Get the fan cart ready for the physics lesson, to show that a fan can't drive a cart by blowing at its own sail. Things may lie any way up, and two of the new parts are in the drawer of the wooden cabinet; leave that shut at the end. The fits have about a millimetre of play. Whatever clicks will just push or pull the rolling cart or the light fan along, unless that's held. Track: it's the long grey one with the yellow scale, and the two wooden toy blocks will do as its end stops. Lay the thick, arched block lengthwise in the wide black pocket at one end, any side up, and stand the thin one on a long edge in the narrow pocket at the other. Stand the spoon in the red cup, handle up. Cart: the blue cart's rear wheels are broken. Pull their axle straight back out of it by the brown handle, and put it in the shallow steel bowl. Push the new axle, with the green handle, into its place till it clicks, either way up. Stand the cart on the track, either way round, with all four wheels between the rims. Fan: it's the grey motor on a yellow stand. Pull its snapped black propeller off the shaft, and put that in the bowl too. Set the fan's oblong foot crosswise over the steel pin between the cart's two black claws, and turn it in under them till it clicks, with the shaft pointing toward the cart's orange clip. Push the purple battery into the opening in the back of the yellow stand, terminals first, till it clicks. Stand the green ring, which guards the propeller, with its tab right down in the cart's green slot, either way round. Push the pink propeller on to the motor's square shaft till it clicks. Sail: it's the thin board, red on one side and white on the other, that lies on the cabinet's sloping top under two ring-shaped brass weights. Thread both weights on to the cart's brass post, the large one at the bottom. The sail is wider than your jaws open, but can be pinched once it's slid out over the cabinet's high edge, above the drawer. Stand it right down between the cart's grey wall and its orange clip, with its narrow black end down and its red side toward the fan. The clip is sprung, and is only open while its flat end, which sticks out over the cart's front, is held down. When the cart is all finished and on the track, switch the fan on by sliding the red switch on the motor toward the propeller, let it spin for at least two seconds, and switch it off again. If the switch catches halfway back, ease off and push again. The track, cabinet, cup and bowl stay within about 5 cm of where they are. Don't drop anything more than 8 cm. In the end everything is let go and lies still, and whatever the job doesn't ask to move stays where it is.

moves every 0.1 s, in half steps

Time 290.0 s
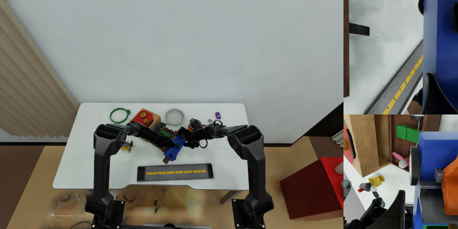C555 R508735366436574519565566461079 L499733356579560491554423465023

R500508500498500498460 L500504498
R502506498498500498460
R500502498500500500460 L500502496
R502502498500500500460 L502502496
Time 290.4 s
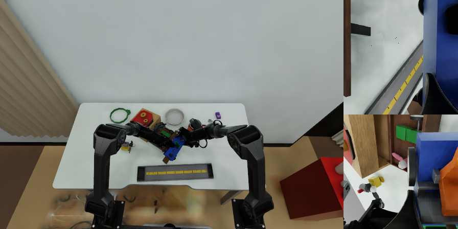C555 R508736367436574519565566461060 L499733357579560491554423465023

R502504496500500500460 L502504496
R502504496 L502502496
R502504496 L502502496
R502504496 L502502496
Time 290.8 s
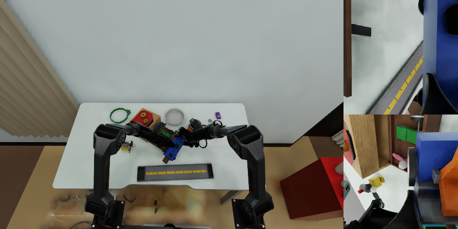C555 R508736367436574519564566461060 L499733357579560491554424465023

R502502496 L502502496
R502502496 L502502496
R502502496 L502502496
R502502496 L502502496
R502502496 L502502496
R502502498
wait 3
L500504494498500502518
L497508490498502502518
L498508492498502502516
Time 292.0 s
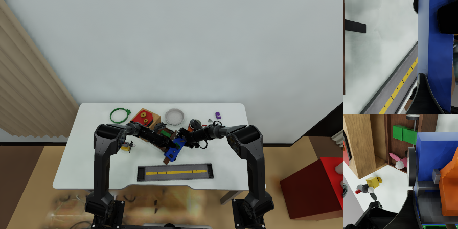C555 R508737366436575518565565461060 L499732355580559489553422466040

R498494500 L496514498502500506500
R496492502 L486508501502500508500
R496492502 L476504503502498508500
R496492502 L460490504502498508500
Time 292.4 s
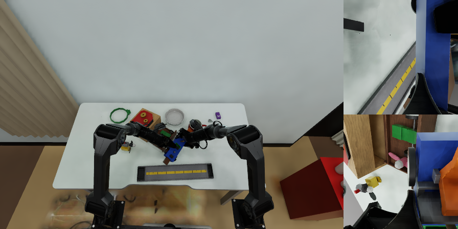C555 R508737366436575518565565461060 L499731355580559488553422466042

R498492502 L446478505504500506500
R498492504 L448480507504500506500
R498492504 L458488505502500506500
R512498503494506496490 L480500497516506525500
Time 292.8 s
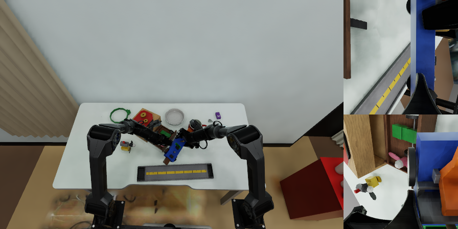C555 R508737366437575518565565461060 L493726356580559488552422466042

R528506502489512491490 L495504490529512542500
R556516501479522481490 L517502483550518557500
R580522501472530474490 L531498478562522562500
R594526502468536470490 L533508480572522560500
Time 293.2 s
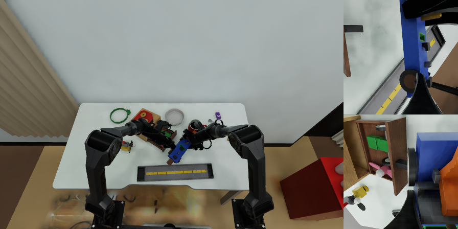C555 R517742364447584513568550446060 L499723350561579495563448443042

R596526502468538468490 L529516488577518555500
R597524506470538468490 L524538499579516545500
R595524506470538470490 L522550507580516535500
R592528502468536470490 L525558513575518518500
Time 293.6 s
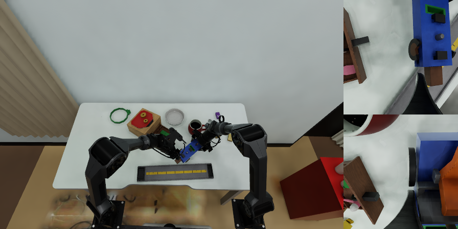C555 R533747363466594505562526426060 L504729345540589520563489423042

R592532500468536470490 L529560512568522504500
R580528499472532472490 L531562510556524491500
R570522500476526475490 L538558504545526477500
R548514503485518483490 L542546497530524464500
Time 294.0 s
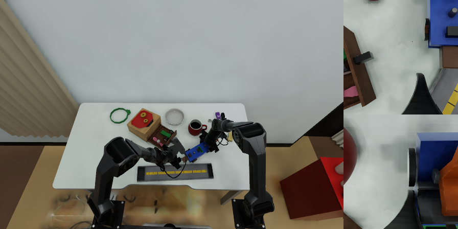C555 R545752362480598495553506415060 L506740345542583537555510417042

R532508504489514489490 L542534495519522457500
R516502505496508494490 L536518496509516453500
R508498506 L528506498503512454500
R504496506 L520496499502510466500
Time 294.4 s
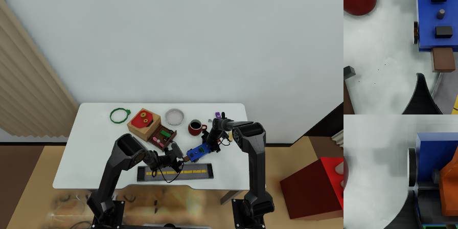C555 R549753362484598491549500413060 L510746344560571537549504413042

R502496506 L514492497505508478500
R502496506 L510490497505506486500
R502496506 L510490497505504490500
R502498504 L508490498504504492500
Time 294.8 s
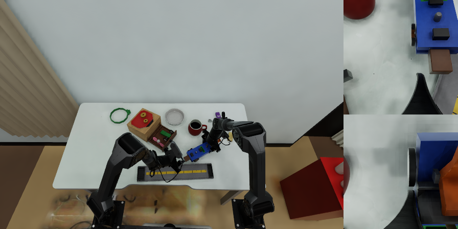C555 R549753362484598491548500412060 L511746344564568536549501413042

L508492498504504492500
L508492498504504492500
L508492498506504492500
L508492500506504492500
L508490498506504492500
L508490498506504492500
L508492498504504492500
L508492498504504492500
L508492498506504492500
L508490498506504492500
L508490498506504492500
L508492498504504492500
L508492498504504492500
L508492498506504492500
L508492500506504492500
L508490498506504492500
L508490498506504492500
L508492498506504492500
L508492498506504492500
L508492498504504492500
L518498501504504492500
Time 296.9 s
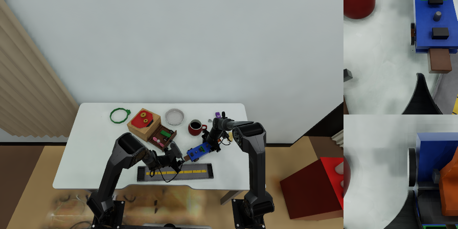C555 R549753362484598491548500412060 L511746344564568536549501413042

L530504502504504492500
L540510506504504492500
L549512509504504492500
L543510511504502492500
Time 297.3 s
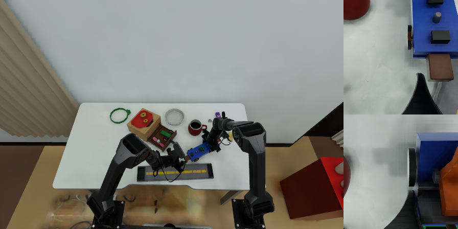C555 R549753362484598491548500412060 L515750345564568535548500412042

L537510512504502492500
L529504508504502492500
L524500507503504490500
L518496503505504490500
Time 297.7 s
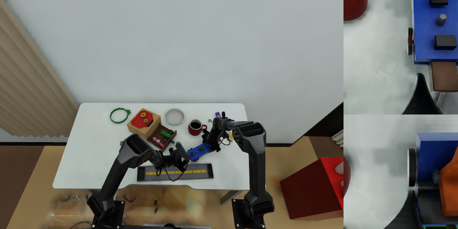C555 R549753362484598491548500412060 L518752346564569535549500413042

L516492503506504492500
L516490503506504492460
L518490503505504490460
L516490501505504490474
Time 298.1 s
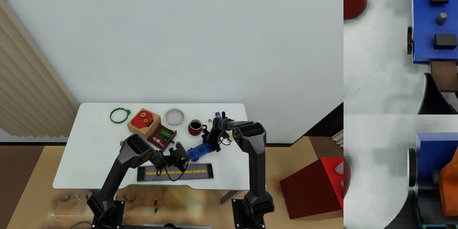C555 R549753362484598491548500412060 L518752346563569535549500413026

L516488501505504490475
L514492503505504490475
L512494503505504490475
R502500502 L506496500506504492490
R504498506502500500490 L502500496504504494490
R506498508 L496502494502504496490
R511498511504500498490 L491504490
R513498513 L487508489500504498490
R515498515506502498490 L485510485500504500490
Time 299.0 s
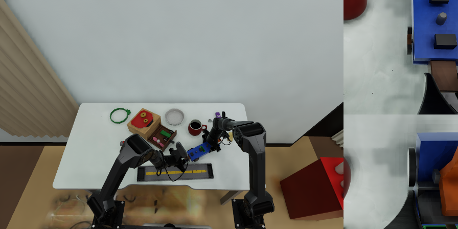C555 R549753363484598491548500412060 L518752346564569535549499413026

R517498519508502498490 L481512483498502502490
R521498523508502498490 L477514481
R524498525508502498490 L473518478496502504490
R522496525508502498490 L471518480496502504490
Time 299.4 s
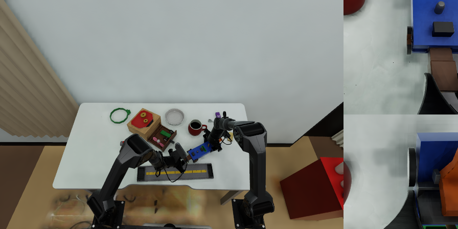C555 R551753363485599492548500412060 L517753345563570534549499413026

R516496525510502497490 L473518482496502504490
R516496527510502497490 L471518482494502506490
R511496523508502500490 L475516481496504504490
R505494518508502500490 L477512483
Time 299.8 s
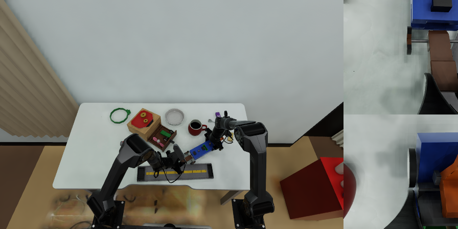C555 R553753365487599494548501412060 L513755343560573533549498413026

R496496508504502502490 L483500487502504496490
R490500501 L494486494507504490490
R486502495498502502490 L500478496511506485490
R485502491 L504472500513506483490
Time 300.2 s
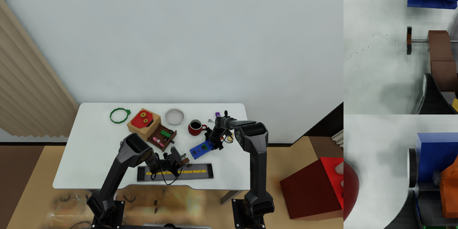C555 R554752366487599495548502412060 L509757340558576531550497413026

R481502487496500502490 L504468504515506481490
R481504483494500504490 L504468506515504481490
R485504485494502502490 L506470506513504483490
R485504485494502502490 L506470506513504483490
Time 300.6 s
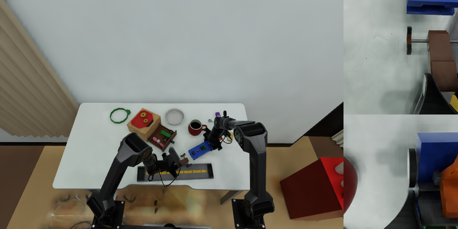C555 R551752365486599494548501412060 L507756340561572532549498413026

R483506483494502502490 L504468506513504483490
R485506485 L506470506513504483490
R489506487 L508472506511504485490
R493506488 L510474505509504487490
